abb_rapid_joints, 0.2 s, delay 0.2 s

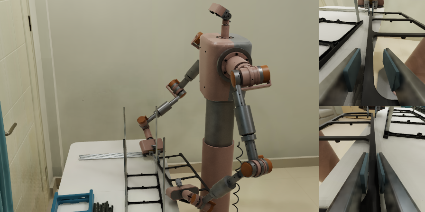R joints 125 -74 -144 -41 -62 -72 64, 333 -114 19, -17 91 -37, 98 19 1, 11. L joints -82 -58 146 -70 35 -39 -33, 271 183 22, 17 -92 -36, -98 -18 1, 30. Camera 523 1774 1061, -10 -93 -34, -99 11 0
T_ROB_R: MoveAbsJ [125.2,-74.2,-144.2,-40.6,-61.7,-71.6,63.6], vmax, fine, tool0;
T_ROB_R: g_MoveTo 11.3;
T_ROB_L: MoveAbsJ [-82.3,-57.5,145.6,-70.0,35.4,-38.7,-33.4], vmax, fine, tool0;
T_ROB_L: g_MoveTo 30.3;

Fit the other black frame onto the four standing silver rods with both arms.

T_ROB_R: MoveAbsJ [125.3,-74.2,-144.1,-40.5,-61.6,-71.7,63.9], vmax, fine, tool0;
T_ROB_R: g_MoveTo 0.0;
T_ROB_L: MoveAbsJ [-82.5,-58.2,145.4,-68.7,35.4,-39.1,-33.1], vmax, fine, tool0;
T_ROB_L: g_MoveTo 0.0;
